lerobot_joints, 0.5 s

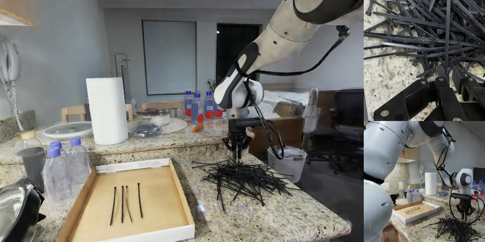R joints -7 26 -6 -109 3 130 2, 594 -130 54, -8 2 -100, 26 96 0, 18. Camera 14 425 408, 87 -43 -24, -45 -89 -2
{"j1.pos": -7.0, "j2.pos": 25.8, "j3.pos": -5.6, "j4.pos": -108.5, "j5.pos": 3.2, "j6.pos": 130.0, "j7.pos": 1.9, "grip.pos": 20}

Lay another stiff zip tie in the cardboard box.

{"j1.pos": -6.9, "j2.pos": 26.8, "j3.pos": -5.5, "j4.pos": -109.8, "j5.pos": 3.3, "j6.pos": 132.7, "j7.pos": 2.0, "grip.pos": 19}
